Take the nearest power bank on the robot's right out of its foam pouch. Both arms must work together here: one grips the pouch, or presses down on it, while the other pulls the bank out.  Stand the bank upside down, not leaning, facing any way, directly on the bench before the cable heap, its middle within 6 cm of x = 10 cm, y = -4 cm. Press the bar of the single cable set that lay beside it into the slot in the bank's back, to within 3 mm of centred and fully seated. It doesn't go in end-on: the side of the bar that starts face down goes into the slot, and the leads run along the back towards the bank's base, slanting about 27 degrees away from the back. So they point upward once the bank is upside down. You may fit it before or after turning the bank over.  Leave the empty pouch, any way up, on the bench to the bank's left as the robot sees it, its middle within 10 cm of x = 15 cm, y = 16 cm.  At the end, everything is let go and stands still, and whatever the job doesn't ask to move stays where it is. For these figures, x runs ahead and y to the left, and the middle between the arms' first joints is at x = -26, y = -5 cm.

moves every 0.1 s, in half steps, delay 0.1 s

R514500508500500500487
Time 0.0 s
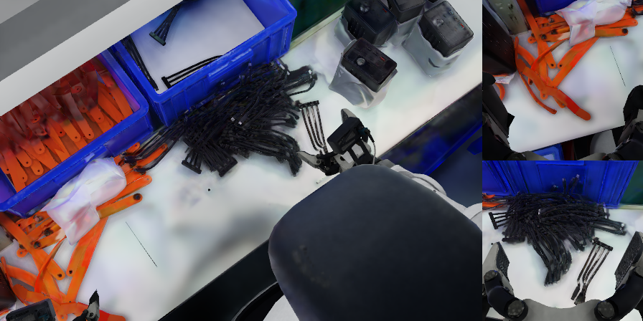C573 R536779351433528569572499570120e640754254 L417775265464558573590502543121e498764170

R530500513502500501487
R559500527503502500492
R581502537503502500500
R599500547504502501500
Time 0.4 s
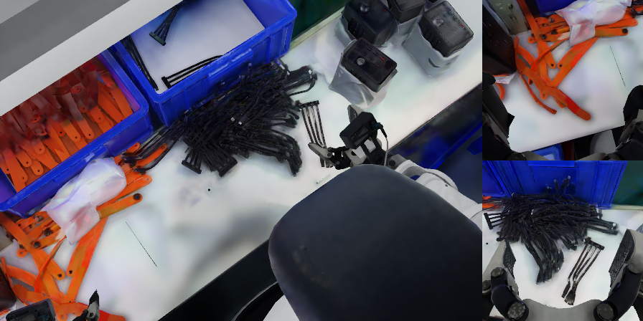C573 R543778355433526569572500570108e643751254 L417775265464558573590502543121e498764170

R606502550
R611502551504502498500
R610500552506502499500
R605504552506504499500
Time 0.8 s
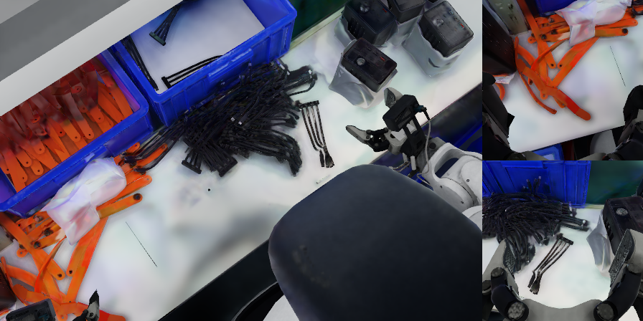C573 R563777364432523570571499570108e648744254 L417775265464558573590502543121e498764170

R602508550
R579524543503502500500
R559540541
R529554532
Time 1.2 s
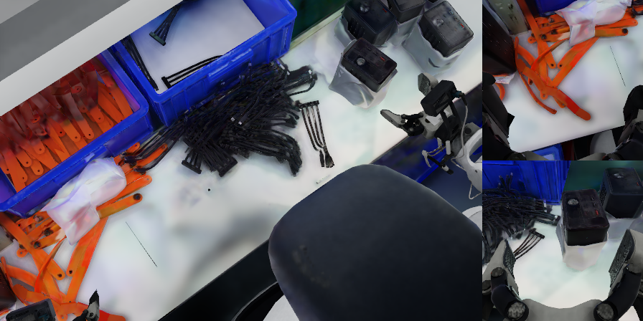C573 R581780373433520571572497569108e650742257 L417775265464558573590502543121e498764170

R510562527
R500550517
R499536512
R498516506
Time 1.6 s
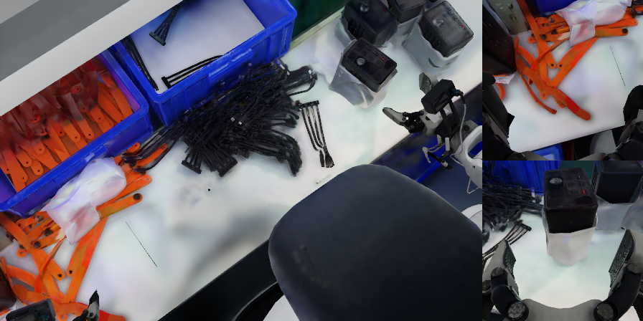C573 R584790378433521572573497569108e649746262 L417775265464558573590502543121e498764170

R499506502
hold
hold
R497508505503498502500
R493514510504494505500
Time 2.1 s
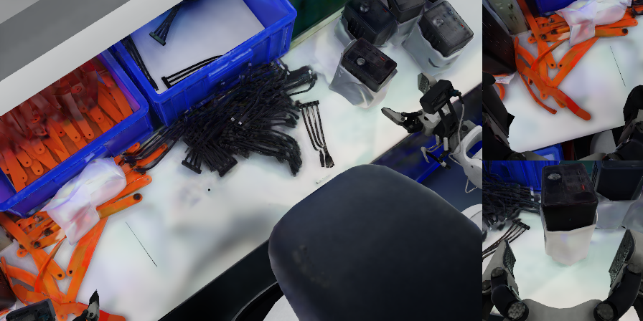C573 R583792378433520572573497569108e648748264 L417775265464558573590502543121e498764170

R487532522507490507500
R483540532512488511500
R478546538509488511500
R473544542508490510500
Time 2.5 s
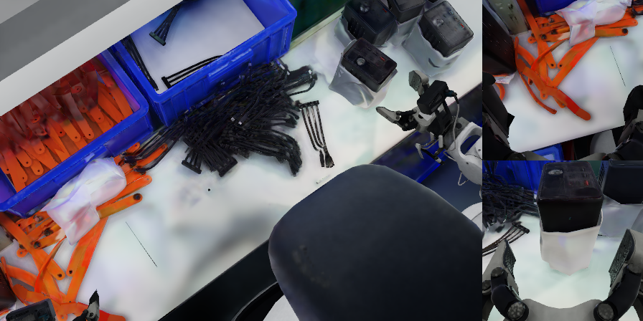C573 R581796381428512568568497573108e646752270 L417775265464558573590502543121e498764170

R472530539505494506500
R473520532
R480508522
R485506514
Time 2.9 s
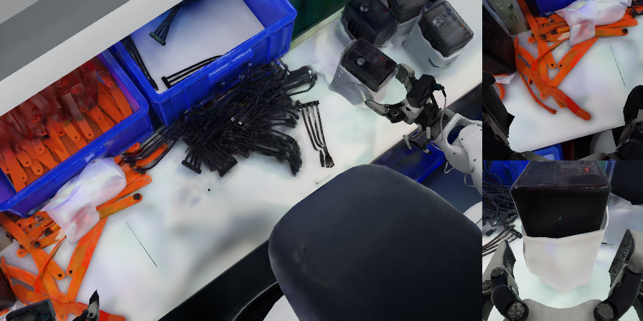C573 R576803388424507565565497576108e640758281 L417775265464558573590502543121e498764170

R493504507500500500460
R498502503500500500460
R500502500500500500460
R502502501501500498460
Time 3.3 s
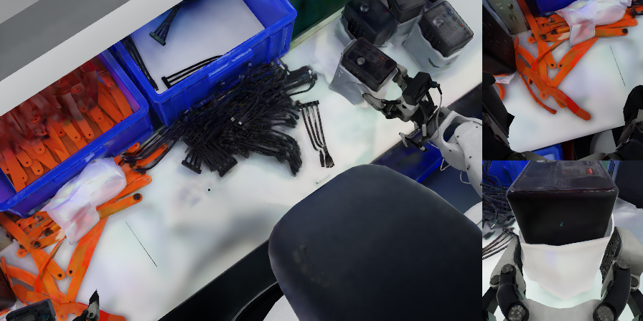C573 R574804390424506564564497576087e639759283 L417775265464558573590502543121e498764170

R502502501501500498460
R502502501500500500460
R498498506496496495490
R496492512492492487490
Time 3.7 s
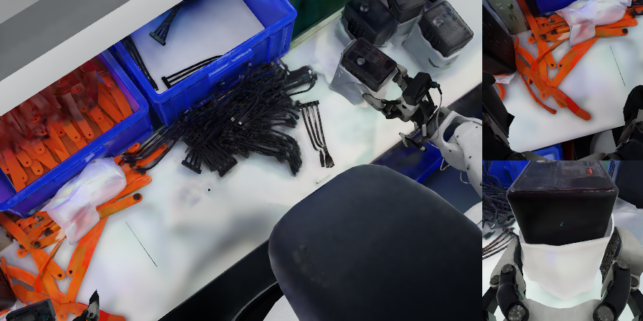C573 R574804390423507564564497577087e639759284 L417775265464558573590502543121e498764170

R488482521486482478490
R482474526482476470490
R474468530482470466490
R468464531482468466490
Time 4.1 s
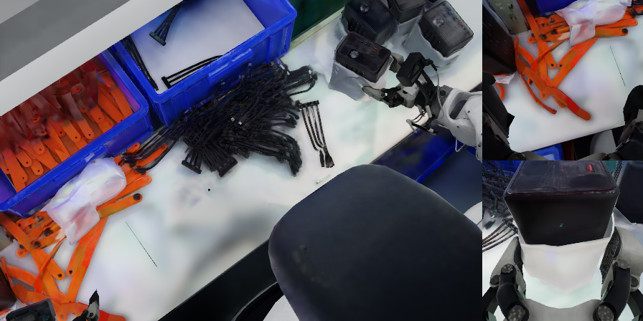C573 R572802394419528552554497584087e643753292 L417775265464558573590502543121e498764170

R464464531484468464490
R459464530486468464490e500428605
R454462524489470463490e489428600
R453460521491472464490
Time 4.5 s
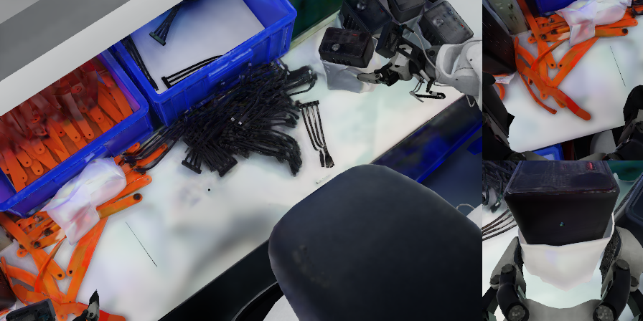C573 R565799399422556529534498594087e644742309 L417775265464558573590502543121e498764170

R447448507496480475490
R439436496499486484490
R430426478501490496490
R426422470503494502490e508468513
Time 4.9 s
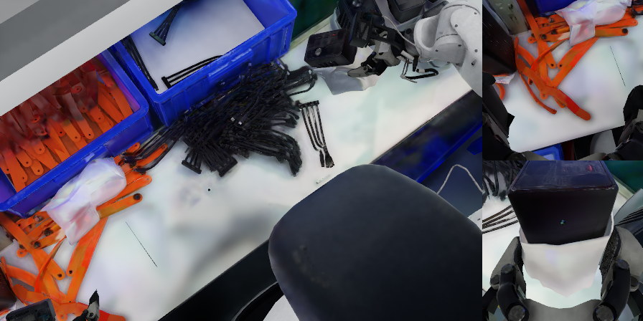C573 R557795398433573516522498598087e641735320 L417775265464558573590502543121e498764170

R440438470504496505490e510472507
R458456476502494504490
R477472491
R486478500504498505490
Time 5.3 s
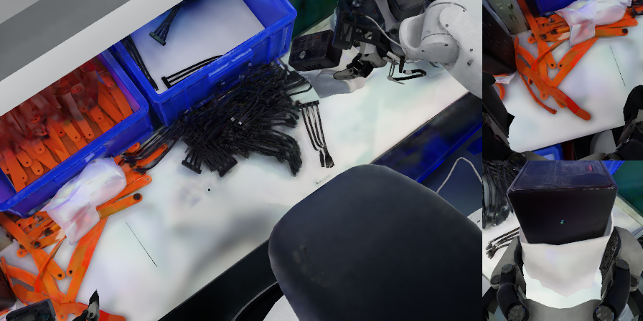C573 R549787392434574514519498598086e642731321 L417775265464558573590502543121e498764170

R488478504504500505490
R488478504504500505490
R489478505503500507490
R489478505503500507490
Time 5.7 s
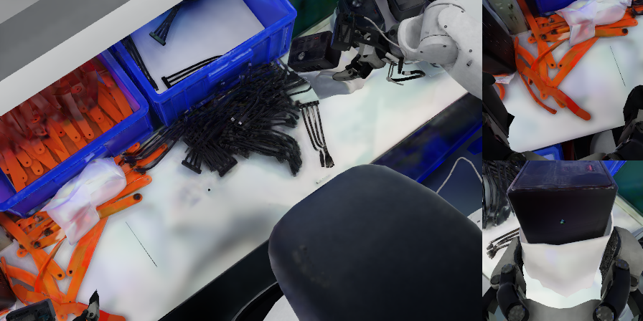C573 R549787392434573515519498598086e642731321 L417775265464558573590502543121e498764170

R492484504
R494492501
R497494500
R497496500
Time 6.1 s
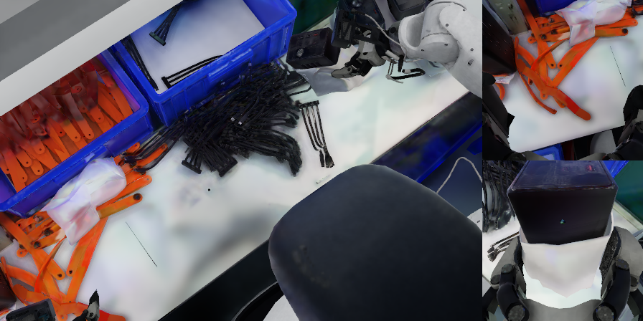C573 R548785392432572515519497598086e642730321 L417775265464558573590502543121e498764170

hold
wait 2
R490500486500496500490
R481500472
R458500441498488499490
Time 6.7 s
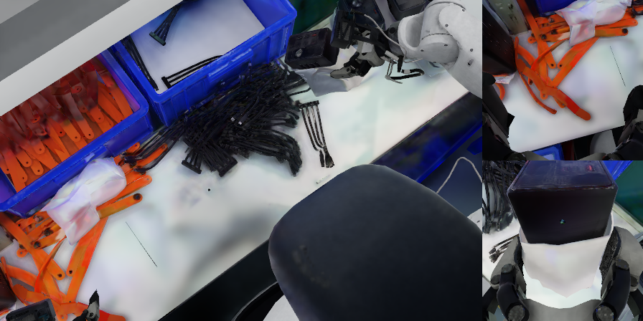C573 R546784391432572515518497598086e642730321 L417775265464558573590502543121e498764170

R444500419498484499490
R431498403499482502490
R430500397499480502490
R430504397498480499490
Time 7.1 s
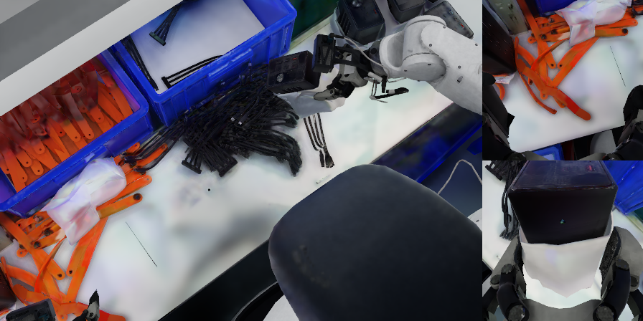C573 R537783378430571509510497599086e642731321 L417775265464558573590502543121e498764170

R426502400498480499490
R421496403500480500490
R418496404499480502490
R416496404499480502490
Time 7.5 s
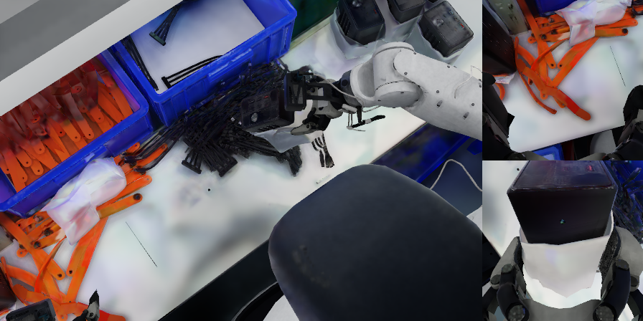C573 R523784359431572499497498600086e638738321 L417775265464558573590502543121e498764170

R416496404499480502490
R416496404499480502490
R416496404499480502490
R411496408499484502490
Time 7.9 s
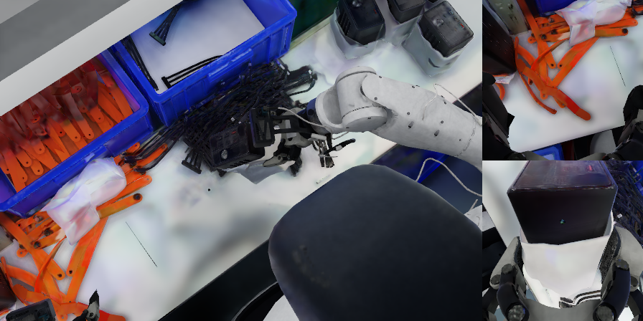C573 R505784339432572489483499599086e624750322 L417775265464558573590502543121e498764170

R405496412499486502490e407554493
R402496417499490502490e399548490
R399498422499492502490
R399500422499492502490
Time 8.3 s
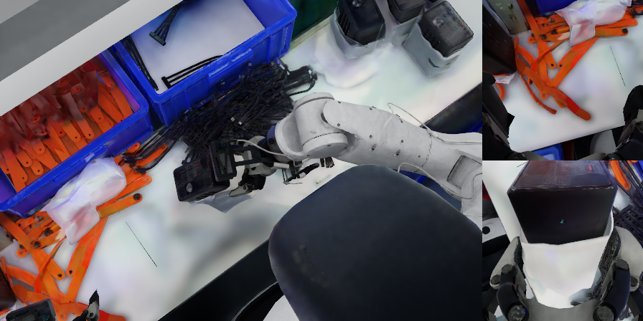C573 R489784325433572484477499597086e609758322 L417775265464558573590502543121e498764170

R399500422499494502490
R399500422
R399500422500494500490
R400500420500492500490
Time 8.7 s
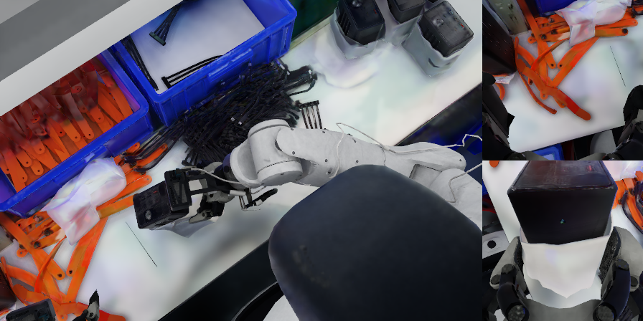C573 R467784309433572482474499597086e587763319 L417775265464558573590502543121e498764170

R401500421500492500490
R402502424500494500490
R402504427
R411518435
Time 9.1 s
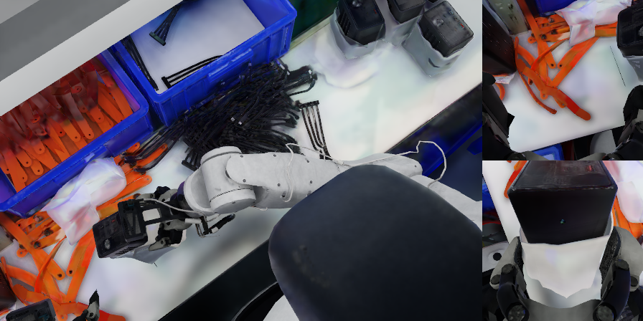C573 R450785297434572480471500596086e569762314 L417775265464558573590502543121e498764170

R418530443502496501490
R428542452
R435544457
R458540466499496504490 L500496507496506499483
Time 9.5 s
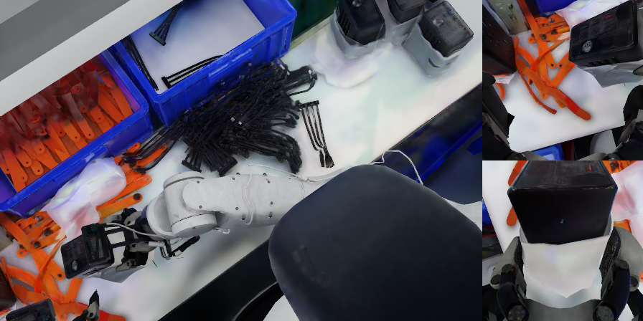C573 R432792287433572480471500596086e555759307 L417775265464558573590502543121e497764170

R477534474497496508490 L500492517491512499483
R507530490493498520490 L498482535481524499489
R529524496490498532490 L498478548472534498500
R549524503486498544490 L493468556470542498500e312444503
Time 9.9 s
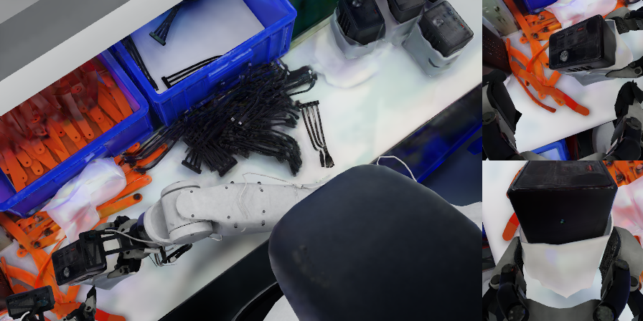C573 R429797286426563477470499595086e557761304 L418774269475566571595503531105e483762171

R557526503482498551490 L493466559468544497500e307416511
R557530503481498548490 L489472554463544501500
R550532501483498545490 L493474556466544500500
R540532499486498537490 L500482549471544504500e386408562
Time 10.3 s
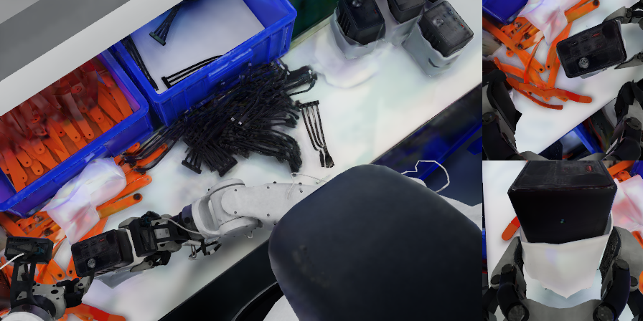C573 R437800288410534472470499595086e574769305 L419770278495580560600504503105e452750174

R532532496488498531490 L506490541473544508500e407398549
R523528492491498520490 L516508526475548512500
R515522489495498511490 L523518519478550514500
R509516484498498503516 L532524517480550515500e462440544
